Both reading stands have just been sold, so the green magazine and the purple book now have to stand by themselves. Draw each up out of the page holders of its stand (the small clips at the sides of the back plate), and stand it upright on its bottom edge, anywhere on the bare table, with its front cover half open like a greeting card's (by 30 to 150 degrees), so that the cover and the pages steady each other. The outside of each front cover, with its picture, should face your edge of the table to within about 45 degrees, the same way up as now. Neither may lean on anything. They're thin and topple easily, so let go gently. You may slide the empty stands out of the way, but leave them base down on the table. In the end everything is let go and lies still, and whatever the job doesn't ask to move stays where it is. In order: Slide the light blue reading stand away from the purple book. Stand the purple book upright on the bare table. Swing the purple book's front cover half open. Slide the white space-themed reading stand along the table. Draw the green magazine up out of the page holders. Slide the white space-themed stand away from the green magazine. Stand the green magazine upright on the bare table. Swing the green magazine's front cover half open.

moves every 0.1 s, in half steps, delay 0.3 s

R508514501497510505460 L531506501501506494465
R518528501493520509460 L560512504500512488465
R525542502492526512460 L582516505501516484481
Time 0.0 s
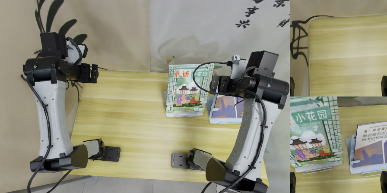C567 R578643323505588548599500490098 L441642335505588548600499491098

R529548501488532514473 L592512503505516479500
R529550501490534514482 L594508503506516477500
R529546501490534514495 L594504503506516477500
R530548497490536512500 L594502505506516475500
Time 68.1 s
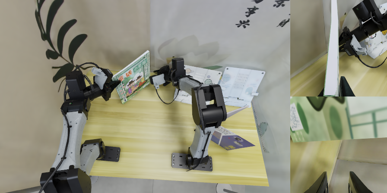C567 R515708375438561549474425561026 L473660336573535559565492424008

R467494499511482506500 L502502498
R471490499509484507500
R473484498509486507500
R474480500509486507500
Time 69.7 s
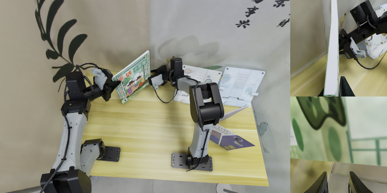C567 R510707375431555546472421554026 L473660336573534559565492424008

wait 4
R499502496500502500474 L507500491500500500540
R497502494500502500474 L510500486500500500540
R497502494500502500490 L508502487500500500540
R495502493 L507502491498498502516
R496502490 L505502495496496503510
R496502490 L505500493496496503500
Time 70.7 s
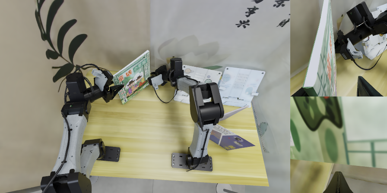C567 R510707375430555546472420554000 L474660334575533558563492423048

R496500490 L503500495496494503500
R495496493 L499502496495492505500
R497494494 L498506500493492505500
R499492496 L493510505493490505500
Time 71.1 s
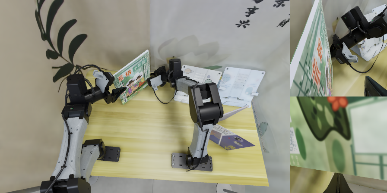C567 R508708374430556545471421554000 L476658332576531557562493422061

R504490499 L489510508493490505500
R504490499 L489508510495490505500
R504488499 L489508510495490505500
R504490499 L489508510495490507500
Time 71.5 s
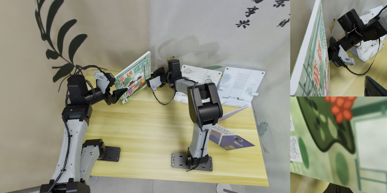C567 R507709373430556544471421554000 L477657330577531556561492421061

R504486501 L491506510497490505500
R503482504 L493502507499494504500
R501480504 L495498507
R500484502 L499496504
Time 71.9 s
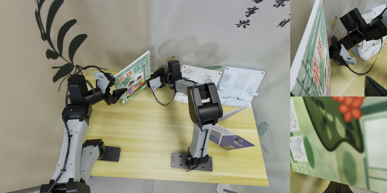C567 R508710373431557545472422556000 L477658330575533557563491423061

R500492502 L498496502
hold
R500504498
R500504498
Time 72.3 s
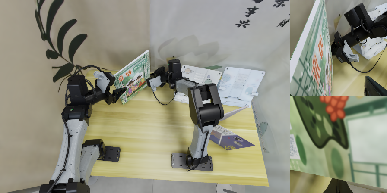C567 R508707373431555547473420554000 L476658331573534559565491424061

R500504498
R500504498
R500504498
R500504498
R500504498
R500504498
hold
R493504493
R488502488
R487500484 L500498498
R487494484 L499498496
R493486485 L495498495
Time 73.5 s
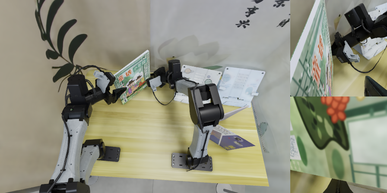C567 R507708372431556546472421555000 L476658331573534559564492424061

R491484481 L491500493
R492486475 L487500492
R493486473 L484500490
R497488468 L486498490
